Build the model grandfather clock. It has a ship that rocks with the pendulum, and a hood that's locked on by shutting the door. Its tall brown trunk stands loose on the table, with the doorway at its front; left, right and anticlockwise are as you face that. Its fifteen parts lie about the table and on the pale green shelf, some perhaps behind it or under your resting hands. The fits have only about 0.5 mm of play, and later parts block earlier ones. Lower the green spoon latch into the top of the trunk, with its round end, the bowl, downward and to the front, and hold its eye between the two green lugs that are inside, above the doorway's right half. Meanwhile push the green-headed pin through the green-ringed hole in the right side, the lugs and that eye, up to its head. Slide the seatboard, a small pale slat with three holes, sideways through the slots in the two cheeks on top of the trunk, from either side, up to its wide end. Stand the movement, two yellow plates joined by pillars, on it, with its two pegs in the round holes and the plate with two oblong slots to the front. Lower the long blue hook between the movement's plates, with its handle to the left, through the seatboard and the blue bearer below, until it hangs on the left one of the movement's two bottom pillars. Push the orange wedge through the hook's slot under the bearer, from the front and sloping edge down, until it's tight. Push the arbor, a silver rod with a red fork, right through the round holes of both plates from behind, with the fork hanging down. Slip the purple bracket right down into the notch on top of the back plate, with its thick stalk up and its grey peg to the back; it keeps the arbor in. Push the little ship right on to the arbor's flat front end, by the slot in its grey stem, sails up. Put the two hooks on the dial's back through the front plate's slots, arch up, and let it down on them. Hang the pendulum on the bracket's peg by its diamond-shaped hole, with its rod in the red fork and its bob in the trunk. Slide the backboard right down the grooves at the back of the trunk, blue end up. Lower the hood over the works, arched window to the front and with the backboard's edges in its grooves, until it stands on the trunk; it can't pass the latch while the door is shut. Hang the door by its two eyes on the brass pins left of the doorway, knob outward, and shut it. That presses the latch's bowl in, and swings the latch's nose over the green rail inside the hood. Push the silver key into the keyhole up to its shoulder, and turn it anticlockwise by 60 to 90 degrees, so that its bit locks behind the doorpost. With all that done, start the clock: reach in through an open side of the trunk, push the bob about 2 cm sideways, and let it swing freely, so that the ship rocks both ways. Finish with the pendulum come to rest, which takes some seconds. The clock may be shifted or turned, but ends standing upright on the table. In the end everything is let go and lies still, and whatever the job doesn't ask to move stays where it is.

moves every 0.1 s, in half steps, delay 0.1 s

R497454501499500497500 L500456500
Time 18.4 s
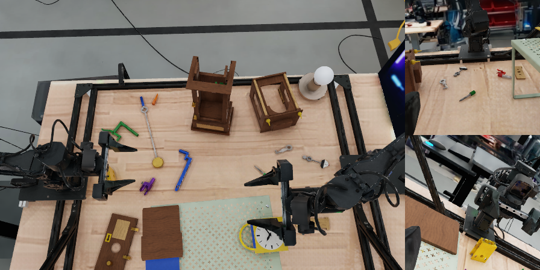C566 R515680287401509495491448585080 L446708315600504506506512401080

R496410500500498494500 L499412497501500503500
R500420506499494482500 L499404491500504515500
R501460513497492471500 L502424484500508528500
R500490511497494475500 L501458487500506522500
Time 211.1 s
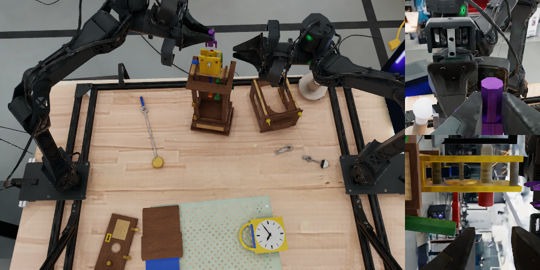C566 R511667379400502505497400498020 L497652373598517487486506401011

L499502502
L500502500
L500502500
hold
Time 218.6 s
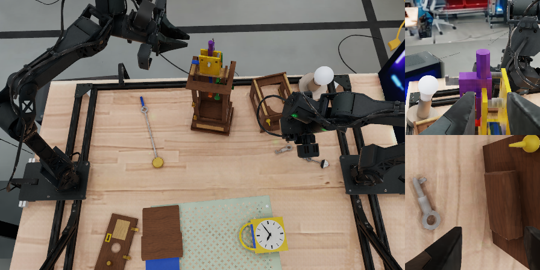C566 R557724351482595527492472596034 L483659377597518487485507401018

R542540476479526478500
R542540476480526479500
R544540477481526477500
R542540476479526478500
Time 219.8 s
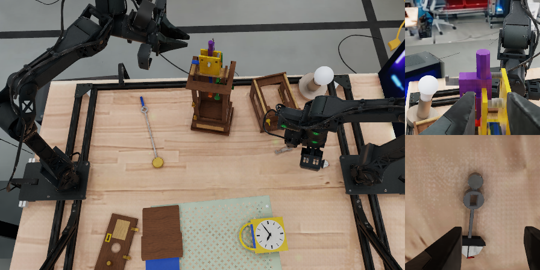C566 R575741341518598496527499596034 L483659377597518487485507401018

R513512490492508493500
R510510491494506493500
R509508493495506496500
R509506495495506496500
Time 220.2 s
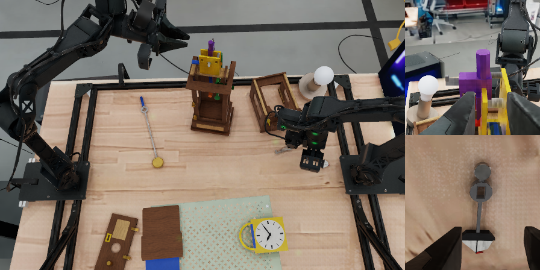C566 R577743340521597491532502595034 L483659377597518487485507401018

R507506494495506496500
R507506494497504497500
R508506497497504497500
R505504498
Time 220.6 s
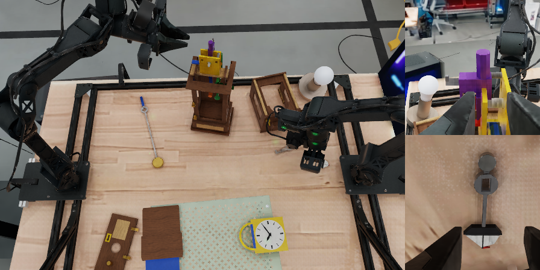C566 R578744339523597488535504594034 L483659377597518487485507401018

hold
hold
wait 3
R503518497500500500494
R505532498498500499494
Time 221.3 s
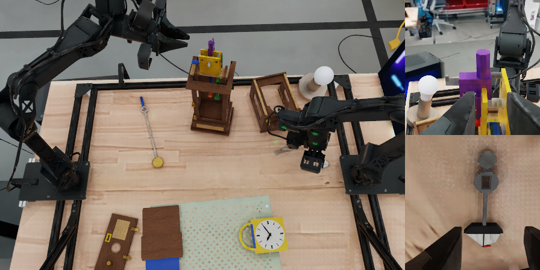C566 R579744338524596487535504593033 L483659377597518487485507401018

R505526498498500499488
R503520499499500502488
R503520497500498500492
R503520497
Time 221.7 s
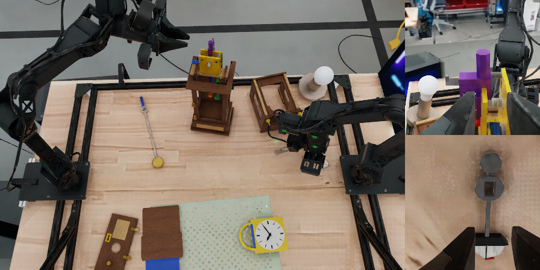C566 R580750338523596486536505593018 L483659377597518487485507401018

R503512499
R504510500
R503510499
R503512499
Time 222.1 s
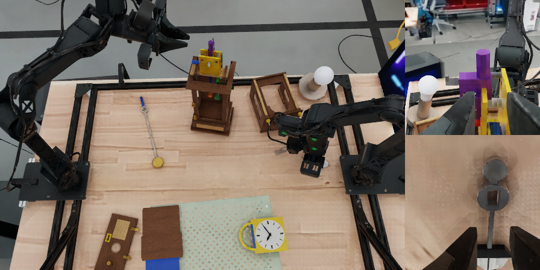C566 R581752337524596486535505593018 L483659377597518487485507401018

R503510499
R503508499
R503510499
R502508501
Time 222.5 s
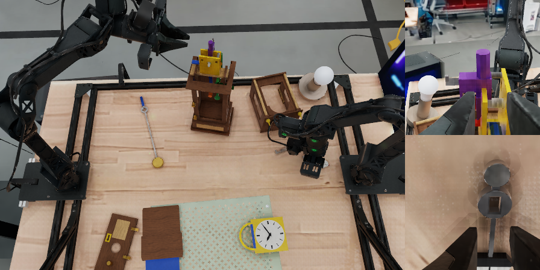C566 R581754337524596486535505593018 L483659377597518487485507401018

R502504501500500500494
R500500500500500500494
R500500500498500499491
R500500500500500500493
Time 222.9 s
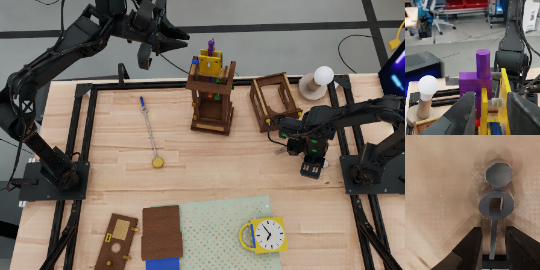C566 R581755337524596486536505593009 L483659377597518487485507401018

R500500500500500500495
hold
hold
hold
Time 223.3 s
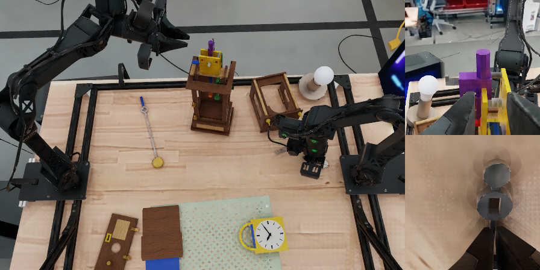C566 R581755337523596486535505593002 L483659377597518487485507401018

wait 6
R500484500 L507502473509498504513
R500468500 L513500442521496506513
R500464500 L514498434525496508508
R487456495497508501500 L513502436526496506500
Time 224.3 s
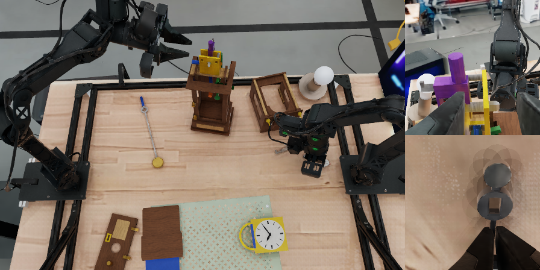C566 R581750337524596486535505593002 L485660368597523490486518403030

R471448491493514501500 L514508434526496506500
R468448489493518501500 L515508437526498506500
R462458487490520503500 L515512437524498505500
R458466485490522503500 L514516434524498505500
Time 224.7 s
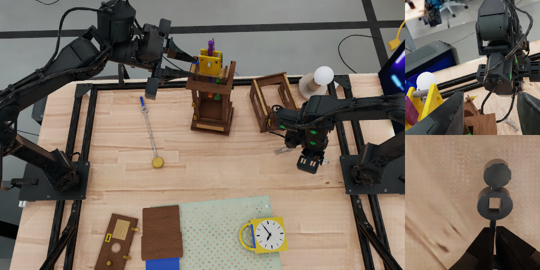C566 R575741335521596479546509589002 L487662356596529495485533407030

R456468482488524502500 L515520431526500506500
R455468484488526502500 L516518433526500506500
R455468484488526502500 L516522433526500506500
R456466482488524502500 L514522432524500505500
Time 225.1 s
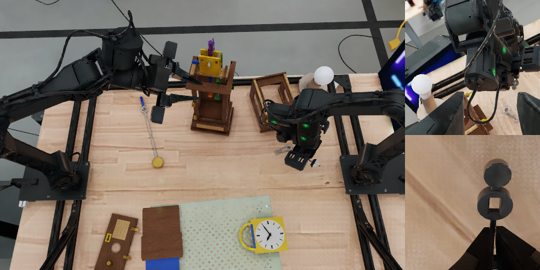C566 R566735332515594469560516578002 L490666343594533500483548414030

R456466482488524502500 L514524434526500506500
R453466483488524502500 L512524434526500506500
R453468483488524502500 L510526437526500506500
R454466481488526502500 L509528435526502506500
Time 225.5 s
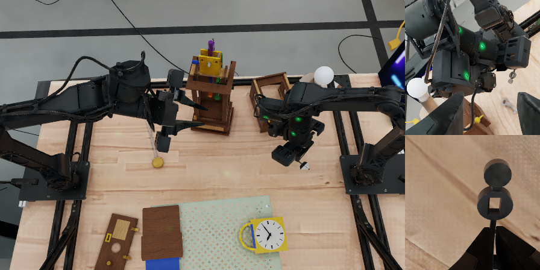C566 R557729329508591460572522566002 L492672330593537506480562424030

R453466483488526502500 L507528434526502506500
R455466484488524502500 L505526439526500506500
R451464482488526502500 L508530443528500505500
R445462480487530501500 L512534444531500504500
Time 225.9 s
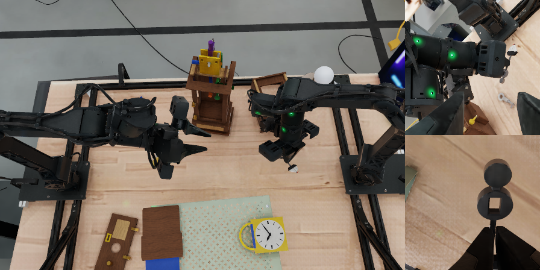C566 R548722325500588453582527550002 L493677318591539511476574438030

R457470485488524502500 L509530456524502503500
R457468485488524502500 L518536466524502503500
R451462482487526501500 L529544471528500505500
R457466483488524502500 L528540474524500503500
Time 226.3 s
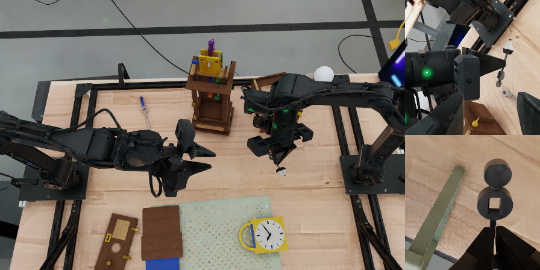C566 R539716322490584447590530531002 L497685311590539517472584454030

R461470484488522502500 L529544482523498503500
R457468485488522502500 L535552488523498503500
R455466484488524502500 L534558486526498504500
R454464481487526501500 L519532495514500502500
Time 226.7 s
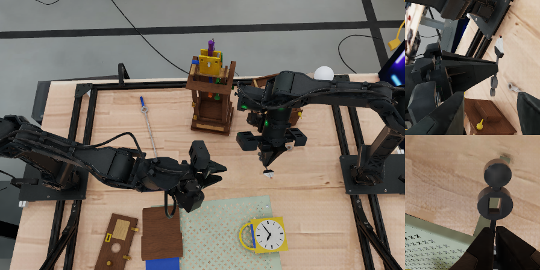C566 R531710319480580443593533514002 L503694308589538524470590468030

R453464483487526501500 L507506499
R458466485488522502500 L501496503
R475480492494512500500 L500498500
R481486492494508500500
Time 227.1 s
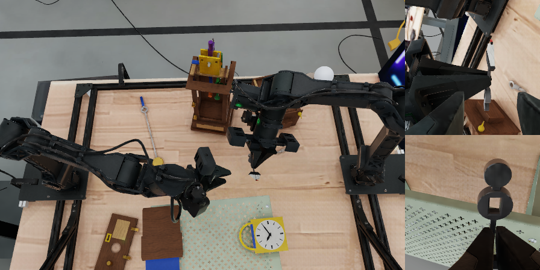C566 R523704316472576442594533498002 L504696308589538524470591470030

R480484490493510501500
R480482490493512501500
R483486493496510500500
R487488495497506501500
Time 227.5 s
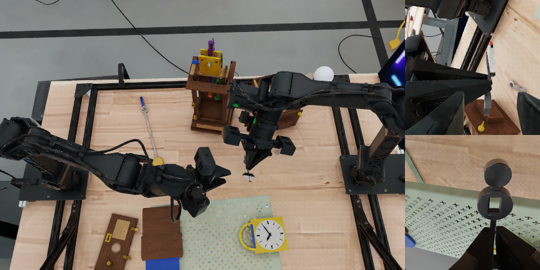C566 R520702314468574441594533491002 L504696308589538524470591470030

R489488495497504501500
R491490496497504501500
R493492497496504500500
R493494497497504501500
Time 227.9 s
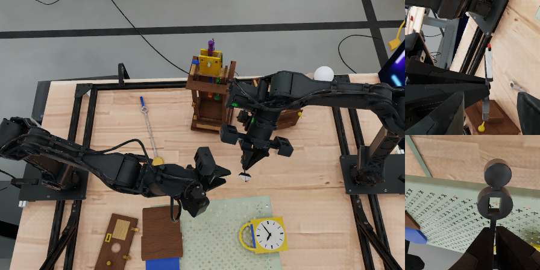C566 R518700313466573441593533487002 L504695308590537524470591470030

R493492497497504501500
R493494495
R496494498
hold
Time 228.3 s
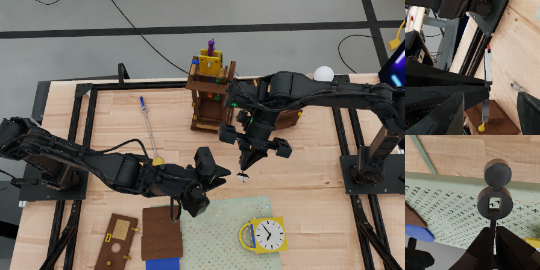C566 R516699313464572441593534485002 L504695308590537524470591470030

hold
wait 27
L514506503499500502494
L527510507499500502494
L522508505500500500488
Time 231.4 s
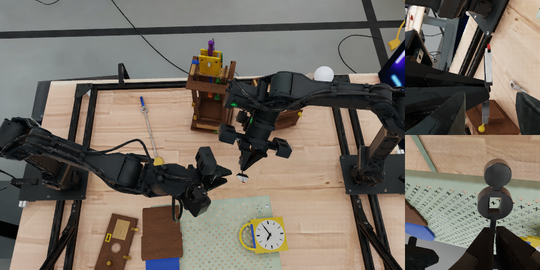C566 R516699313464572440593534485002 L506696309589538525470590470025

L518506503500500500490
L520506504499500502493
L520508504
L516508504
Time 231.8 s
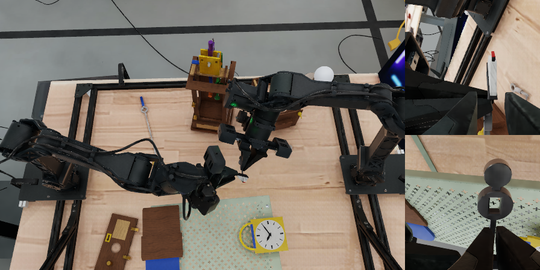C566 R516699313464572440593534485002 L510698309589539525469590469015

L514506503
L512502503
L510502502
L510502502
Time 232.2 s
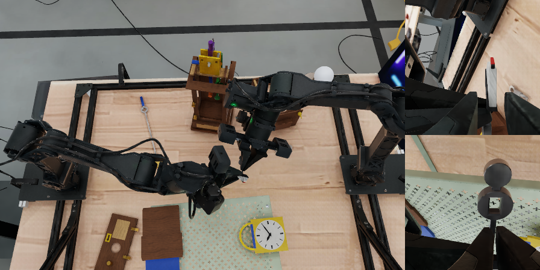C566 R516699313464572440593534485002 L512699310589539525469590469015

L510502502
L510504502
L506502500501500498495
L503498499501500498495
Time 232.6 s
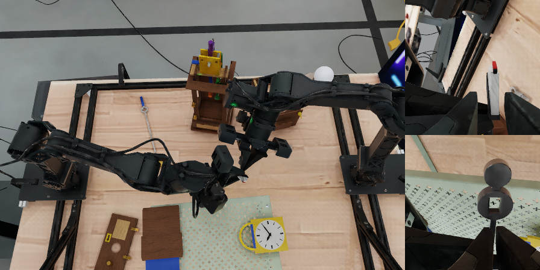C566 R516699313464572440593534485002 L514700310589539525469590469013

L500500500500500500493
L500500500500500500494
L501498498500500500495
hold
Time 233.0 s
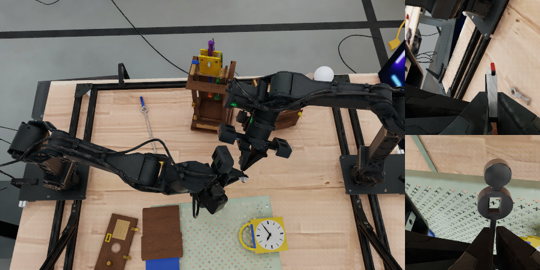C566 R516699313464572440593534485002 L514700310589539525469590469005

hold
hold
L500498500500500500504
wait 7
R500500500500502500512
R500502500501502498511
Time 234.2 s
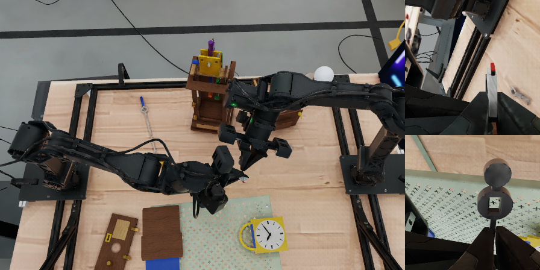C566 R516699313464572440593534485003 L514700310589539525469590469004

R500500500500500500508
hold
hold
hold
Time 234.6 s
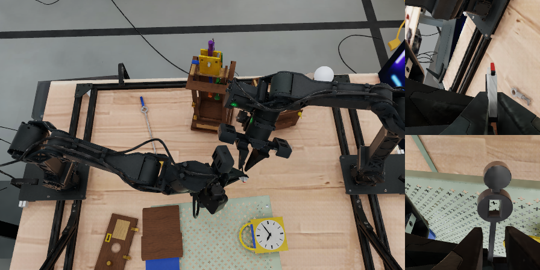C566 R516699313464572441593533484013 L514700310589539525469590469004

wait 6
R508486512
R514470525
R513456542504500510500
R511454552510498519500
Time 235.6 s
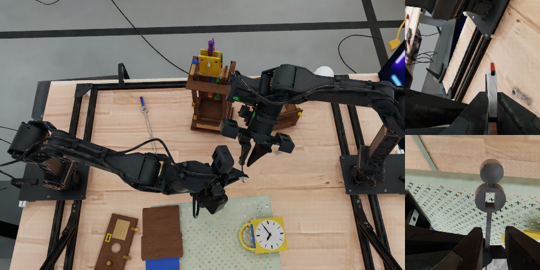C566 R518695317463572441593535484013 L514700310589539525469590469005

R502464553515496528500
R496474548517496533500
R490480546516496535500
R490480546516496535500
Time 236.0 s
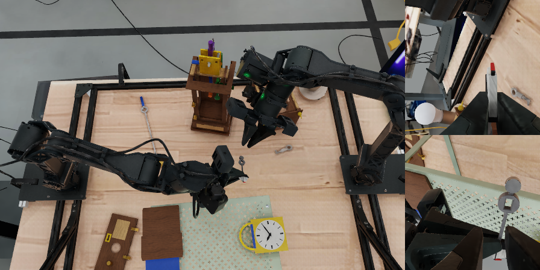C566 R517689327449568447583555491013 L514700310589539525469590469005

R492482542517496533500 L493484523487498499500
R491482537516498530500 L484466545473498498500
R493486527511498522500 L485468543473498498500
R494486530511498522500 L485466542475498498500
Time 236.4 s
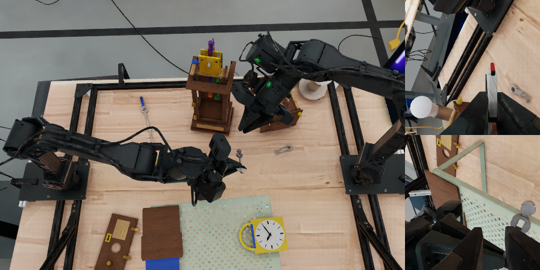C566 R515686335437562452571571499013 L512695316589541521471585457005

R495486535513498527500 L481462546470498501500
R495488528513498522500 L485466543475498498500
R495486528513498522500 L483466541475498498500
R494484532514496525500 L479464546470498499500
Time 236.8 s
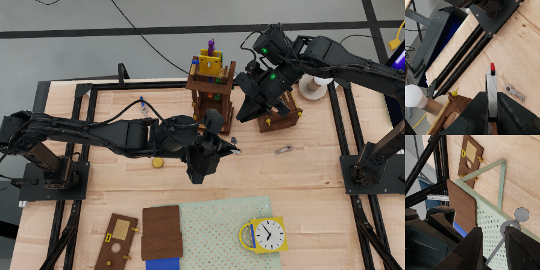C566 R514684340430556455560580505013 L509690323589544516472578444005

R495486528511498522500 L483466541473496498500
R495486528511498522500 L482466538475496498500
R495484535514498525500 L480460544470498499500
R495486528511498522500 L481464542475498498500
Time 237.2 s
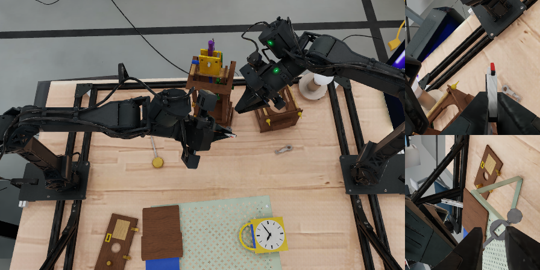C566 R512681348421546459544589513013 L505682332589546509475564427005

R496486526513498522500 L482466540475498498500
R496484531514498525500 L479462546470498499500
R497486529511498520500 L482466540475498498500
R496486526513498522500 L481464537475498498500
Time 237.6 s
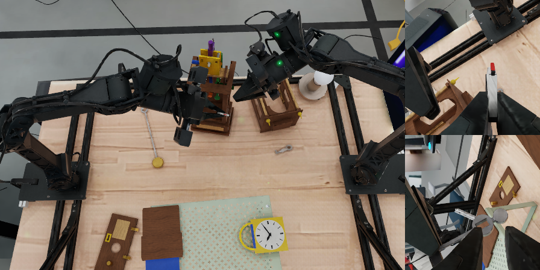C566 R511678354415536461530593521013 L501675340589546502477549416005

R496484531514498525500 L480460544471498497500
R497486529513498522500 L482466540475498498500
R498484527513496520500 L481466537475498498500
R495486533514496525500 L478462545470498499500
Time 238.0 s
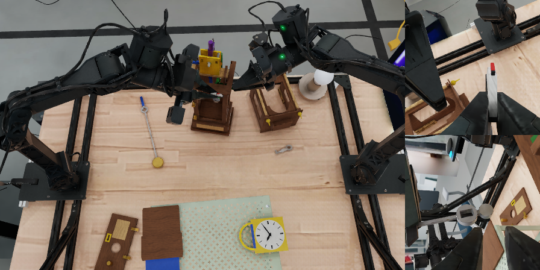C566 R510675359411527463517594528013 L498669346590544497480536409005

R499486530511498522500 L479466541473498498500
R498490525511498520500 L484468534477498497500
R500488522512498518500 L486472535478498500500
R501488520510498517500 L483474536478498500500
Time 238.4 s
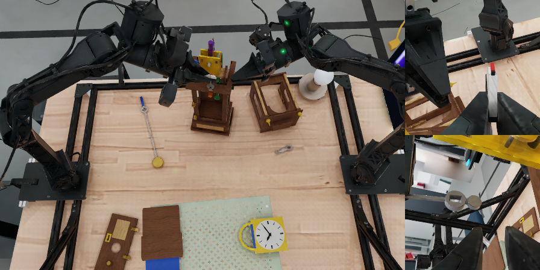C566 R510673365408515463500593537013 L494661355590542491482517403005

R500492515507498514500 L487480527483498500500
R501498509504498506500 L495492524492500499500
R501500503 L500500522
L503504519
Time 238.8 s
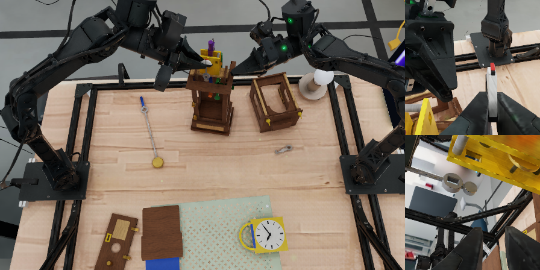C566 R510672367408512462495592540013 L493659359591541488483510402005

L502504516498500499500
L501502513
L502504512
L501502509
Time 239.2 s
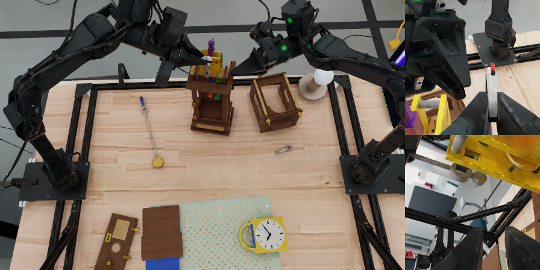C566 R510672367408512462495592540013 L493660362591541488483509402005

L501500509
L501502509
L501502507
hold
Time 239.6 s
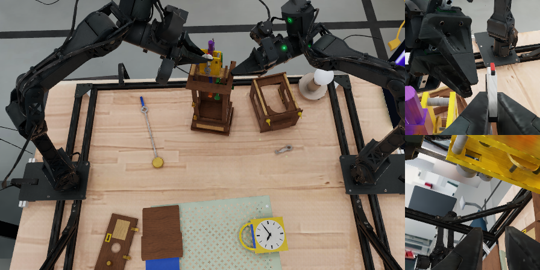C566 R510672367408512462495592540013 L493660364591540488483509402005

hold
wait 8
L500502500498500499500
L501504503498502499500
L500502506
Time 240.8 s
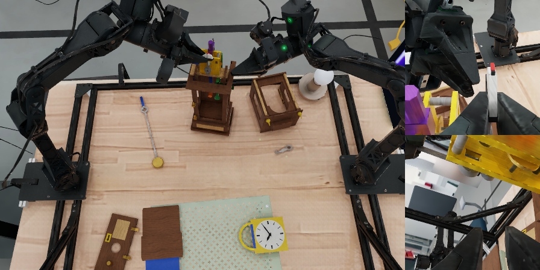C566 R510672367408512462495592540013 L493660364591540488483509402005

L501498509
L502498512
L504498512
L502498505
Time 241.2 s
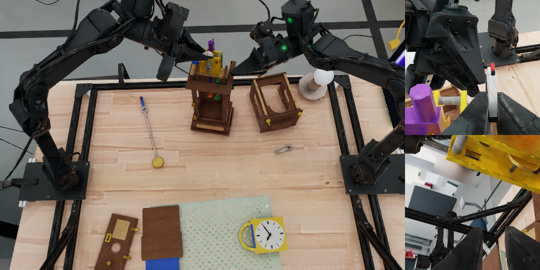C566 R510672367408512462495592540013 L494660366591540487483508402005

L501502503
L501502503
hold
L501500503
